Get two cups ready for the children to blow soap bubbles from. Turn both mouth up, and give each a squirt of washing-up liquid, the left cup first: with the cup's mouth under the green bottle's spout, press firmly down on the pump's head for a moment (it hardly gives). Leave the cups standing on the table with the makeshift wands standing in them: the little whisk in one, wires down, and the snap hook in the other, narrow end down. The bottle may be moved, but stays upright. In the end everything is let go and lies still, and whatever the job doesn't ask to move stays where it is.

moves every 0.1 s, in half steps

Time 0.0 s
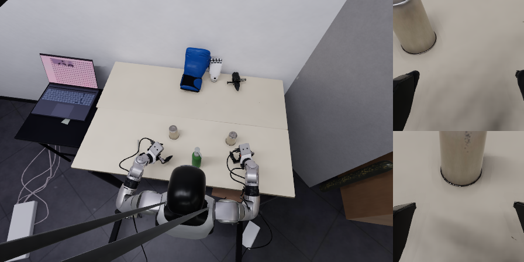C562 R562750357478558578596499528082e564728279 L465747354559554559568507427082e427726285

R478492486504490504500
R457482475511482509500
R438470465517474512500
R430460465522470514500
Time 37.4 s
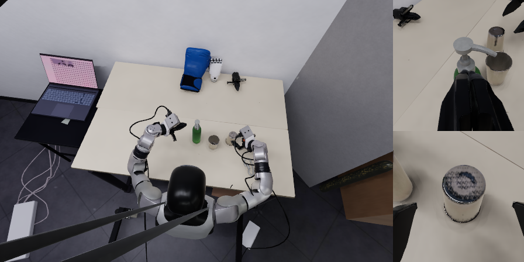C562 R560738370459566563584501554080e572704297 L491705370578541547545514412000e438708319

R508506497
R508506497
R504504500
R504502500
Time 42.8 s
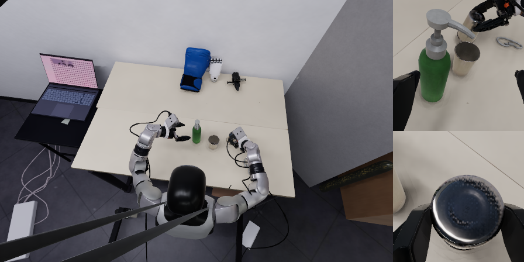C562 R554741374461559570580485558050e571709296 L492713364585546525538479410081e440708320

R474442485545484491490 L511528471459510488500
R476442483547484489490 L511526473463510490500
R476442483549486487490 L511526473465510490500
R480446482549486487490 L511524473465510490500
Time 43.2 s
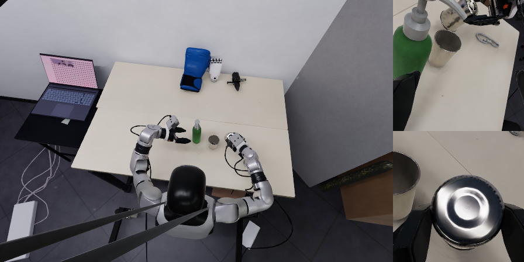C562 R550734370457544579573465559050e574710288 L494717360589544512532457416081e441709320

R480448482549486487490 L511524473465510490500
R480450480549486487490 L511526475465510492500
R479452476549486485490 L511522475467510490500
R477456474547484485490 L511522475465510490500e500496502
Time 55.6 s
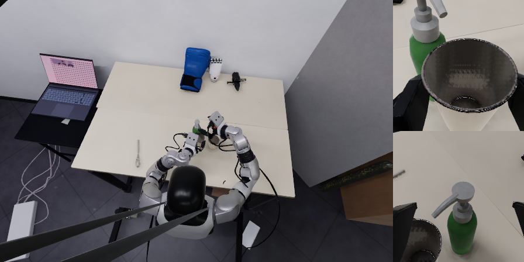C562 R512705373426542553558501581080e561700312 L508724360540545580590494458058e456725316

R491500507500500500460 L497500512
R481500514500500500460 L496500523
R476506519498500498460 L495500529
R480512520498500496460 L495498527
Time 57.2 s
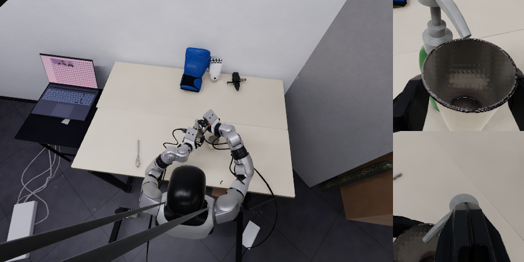C562 R506709377426542552558502581000e556701315 L506724367540546580591494458058e455723317

R515578488475504489500
R519584486472506487500
R520590484470506485500
R520596482468506485500
R522600480468506483500
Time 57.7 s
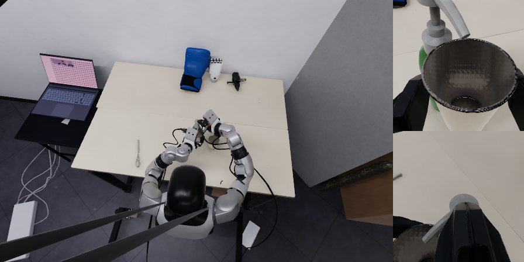C562 R506709378425542552558501582000e556701315 L506724367540546580591494458058e455722317

R524606479466508484500
R524610477464508482500
R526612477462508482500
R526612477462508482500
R526612477462508482500
R526612477462508482500
R526612477462508482500
R526612477462508482500
R526612477462508482500
R526612477462508482500
R526612477462508482500
R526612477462508482500
R526612477462508482500
R526612477462508482500
R526612477462508482500
R518582482470506487500
R513552487481504490500
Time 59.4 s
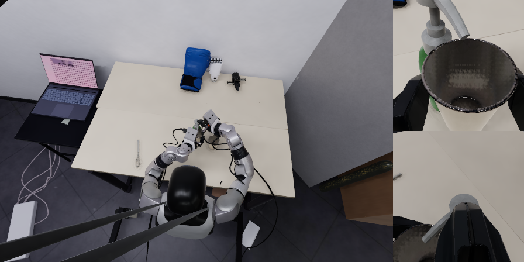C562 R506709378425541552558501582000e556701315 L506724367540546580591494458058e455722317

R511548487481504492500
R505522493489502495500
R498496498500500500500
R496492500502500500500
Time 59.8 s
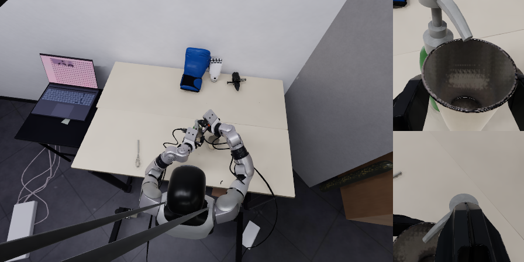C562 R506709377426543552558502581000e556700315 L506724367540546580591494458058e455722317

R498484500
R498472500
R506468495
R513472493
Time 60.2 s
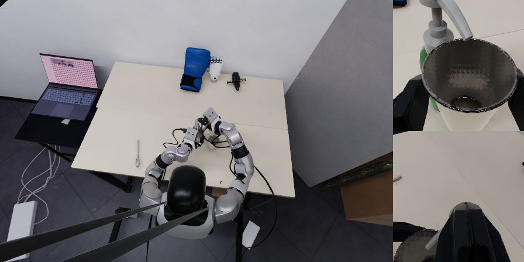C562 R507704377427543553559500581000e556698315 L506724367540546580591494458058e455723317

R528486481 L496502486
R537496470496500498500 L493504473502498500490
R550518464489502495500 L481510470502494502490
R554534464483504492500 L473516477502492502490
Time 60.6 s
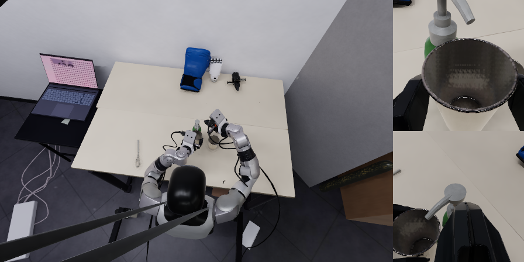C562 R515704373429546554561502579000e561697312 L504724364537545581592495461058e454725315

R553540468483506490500 L472516483502492502490
R551548472481508488500 L471516491502492502490
R552554474478510486500 L470512499504490502490
R555560474476510486500 L470514503504490500490
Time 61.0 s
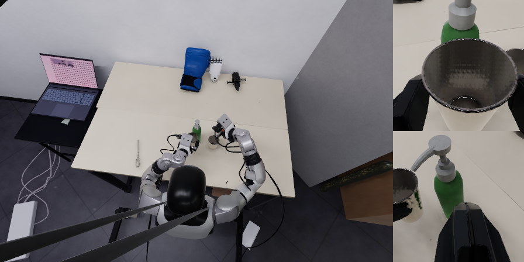C562 R526712369436556552566505575000e566697307 L499727362532544584594497465058e450727312

R555566474474510485500 L472514505504490500490
R556568476474512485500 L473512507504490500490
R554564480476512484500 L475512507504492502490
R558566482474512483500 L475512509504492502490
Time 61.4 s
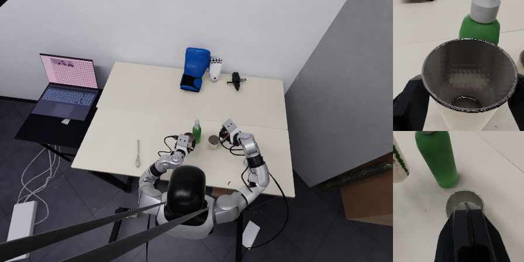C562 R535721365444568547571510570000e569697304 L494729364528542586595498470058e448728309

R560568481474514483500 L473512511504490500490
R558566482474514483500 L475512511502490500490
R558562480474514483500 L475514513502490500490
R564566477472516481500 L473516515502490502490
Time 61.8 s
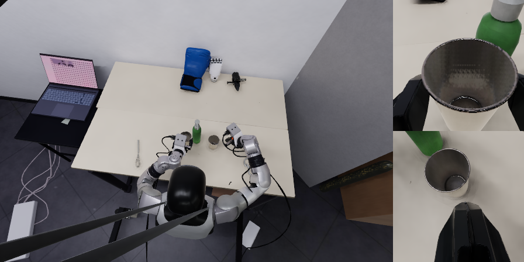C562 R544731361454579540577513563000e570697303 L490731366523540588597499475058e446729307

R558558480476514483500 L473518515502490502490
R560556479476514483500 L472520521504486502490
R566558477474516481500 L471524527504484502490
R558546480478514482500 L474522523502486502490
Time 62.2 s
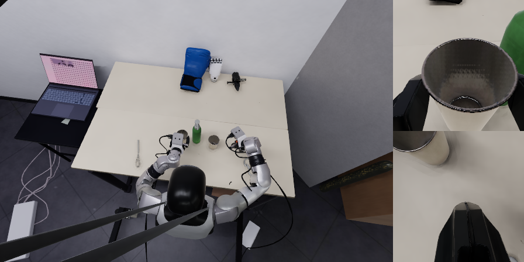C562 R554740358465588532583513554000e569697303 L485734370516538591599500483058e445730306

R559542473476514479500 L473528529504482504490
R563540467469516477500 L468536540504478504490
R570540460465518474500 L467544544506476503490
R572538456465518472500 L468544540504478504490
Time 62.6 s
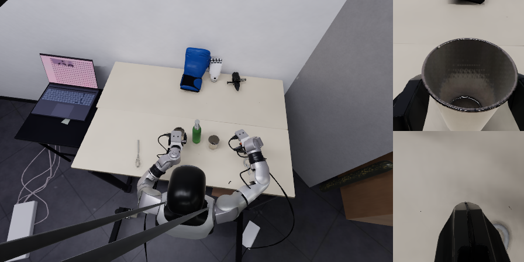C562 R563745353478596520588510546000e568695305 L480739377503536593600501496058e446731306

R551528466476512479500 L483528524504486502490
R547524469478512480500 L487526513502492502490
R545520471478512482500 L495524511504494502490
R547518471478512482500 L495526509502494502490
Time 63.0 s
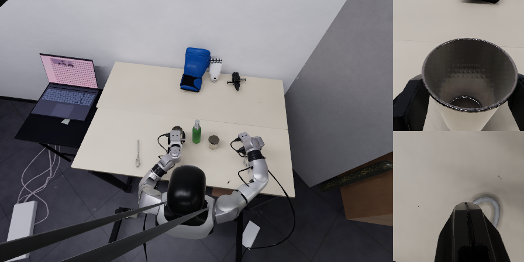C562 R570747349489599509592507539000e567695307 L477744381497535594600502502058e448731305

R538516476482510486500 L496520504
R532514478485508488500 L498516500
R530512481487506487500 L502516498
R530510483489506487500 L502516498
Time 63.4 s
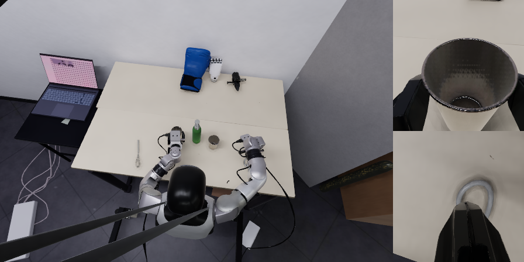C562 R573749346494600502593505535000e565694308 L477746382496534594600502504058e449732305

R528510483489506487500 L502516496
R527508485489506489500 L504516496
R527508485489506489500 L504516496502500502490
R526508483489506489500 L504514498
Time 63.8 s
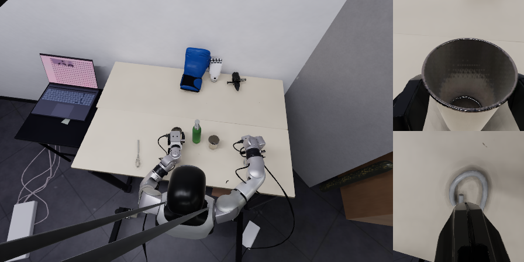C562 R576750345498600497594503533000e564695310 L476748382495534594600502504058e449732305

R523506485493504491500 L504510496
R519504490495502492500 L504508496
R513502493497502494500 L504504496
R513504493495502494500 L504506496
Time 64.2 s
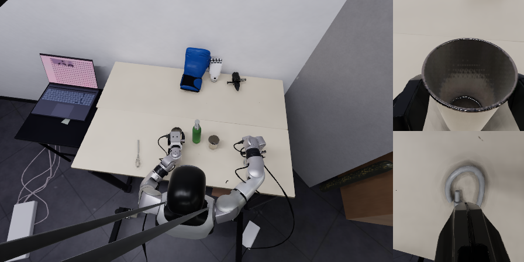C562 R577750344499600495595502532000e564695310 L476749382495533594600503505058e449732304

R511504493495502494500 L504506496
R513502493497502494500 L506506495
R510500495 L504506496
R506502497 L502504496
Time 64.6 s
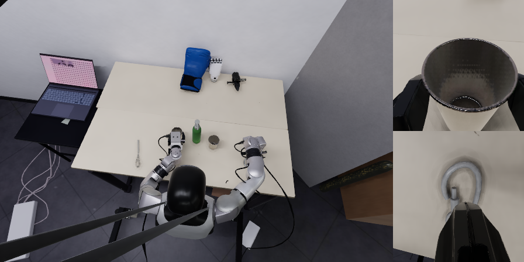C562 R578750344501600495595501532000e564695310 L477749382495533594600503504058e449733304

R502502498 L502504496
L502504496
L500504498
L500504498
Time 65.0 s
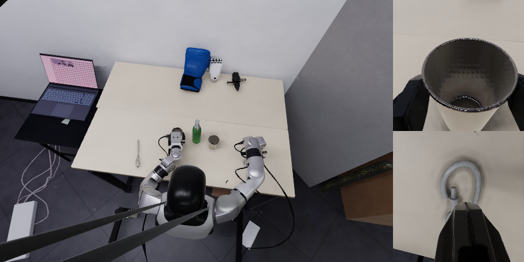C562 R578750343501600494595501532000e564695310 L477749382495533594600503504058e449733304

L500504498
L500504498
L500504498
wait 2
R500506500500500500540 L500502500498500500525
R500512500500500500540 L500502500498500500525
R496516502500500500540 L500500500500500498520
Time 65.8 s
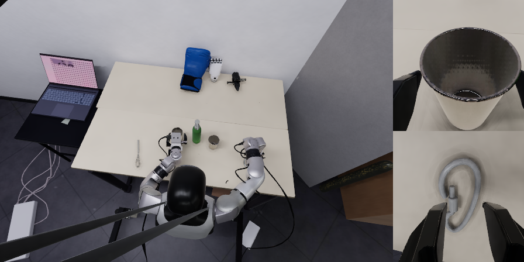C562 R579752343502600493595500532037e564696310 L477750381495535594600504503079e449733304

R492516505500500502538 L500488504
R494516505500500502525 L500490504
R496516504502502502511 L500492504
R494516505 L498492504
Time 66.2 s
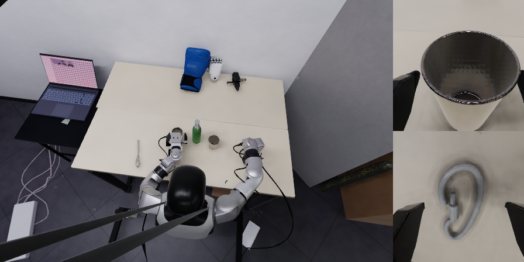C562 R578755343503600493595500531068e563698310 L477750381495534594600503504081e449733304

R494516505 L498494502
R492516505 L500496502
R494510505 L500496502
R494510503
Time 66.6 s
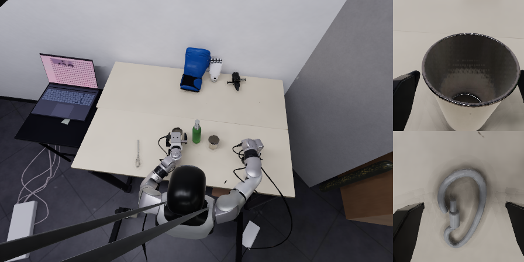C562 R578757343503600494595500531068e562699311 L477749381496534594600503504081e449733304

R494512503
R494516503
R494516505
R496514502
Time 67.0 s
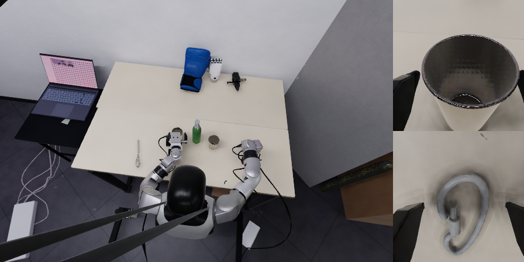C562 R578760343502600494595500531068e561701311 L477749381496534594600502504081e449733304

R496512502
R496510502
R494512503
R496512502
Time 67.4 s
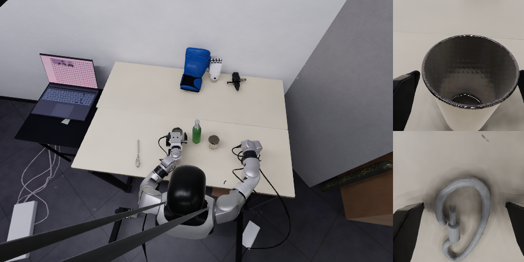C562 R578761343502600494595500531068e561702311 L477749381496534594600502504081e449733304

R494512503
R500500500500500500500
R500500500
hold
